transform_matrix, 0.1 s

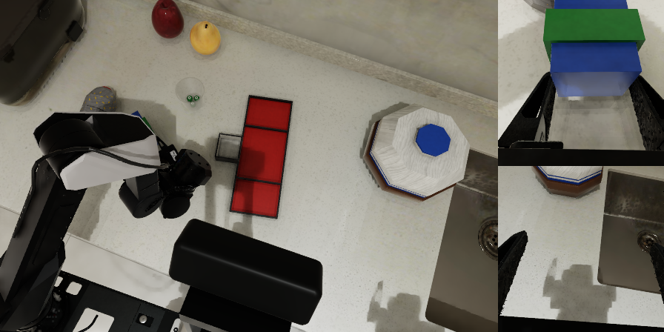R 140 -329 215, 93 3 -35, 4 -100 4, 101. L 330 297 34, 56 70 -44, 77 -64 -3, 58. Camera 156 0 781, 27 8 -96, 32 -95 1
right matrix: 0.352 0.043 0.935 0.140 0.055 -0.998 0.026 -0.329 0.934 0.042 -0.354 0.215; gripper: 0.101
left matrix: 0.305 0.768 0.563 0.330 0.324 -0.639 0.697 0.297 0.896 -0.030 -0.444 0.034; gripper: 0.058

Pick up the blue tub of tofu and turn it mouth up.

left matrix: 0.326 0.733 0.597 0.339 0.335 -0.680 0.652 0.283 0.884 -0.012 -0.467 0.064; gripper: 0.044
